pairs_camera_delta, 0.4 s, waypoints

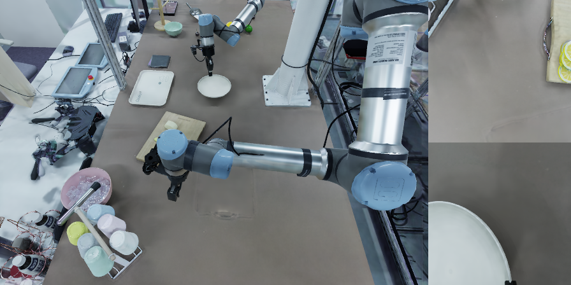R -23 -419 1475, 8 83 56, -20 -53 82, 2. L -120 149 864, -5 48 88, 26 -84 47, 88. Camera 1014, 0 -58 -81

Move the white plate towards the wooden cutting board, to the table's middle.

R: position x=+2 y=+9 z=+14 rotation rx=+0.0 ry=+0.0 rz=-0.1 grip=-2
